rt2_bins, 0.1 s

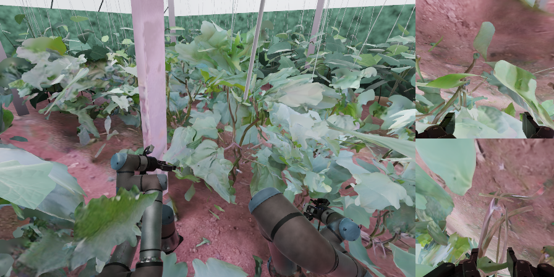R 461 -253 259, 73 54 -42, -68 46 -57, 40. L 149 435 420, 86 -17 -48, 13 98 -11, 88. Camera -542 -281 1079, 74 50 -45, 56 -83 0

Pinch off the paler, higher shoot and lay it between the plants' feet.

0 128 128 128 128 128 128 141 128 128 128 128 128 128 0
